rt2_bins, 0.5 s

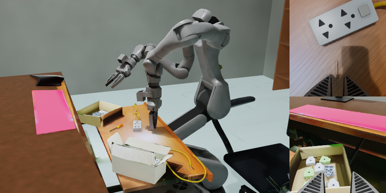R 493 -264 168, 76 41 -50, 47 -88 0, 45. L 351 133 27, -1 1 -100, -67 -74 0, 19. Camera 962 1689 818, -32 -88 -34, -94 34 0

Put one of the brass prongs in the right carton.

0 128 128 128 128 128 128 156 129 127 120 128 128 128 215
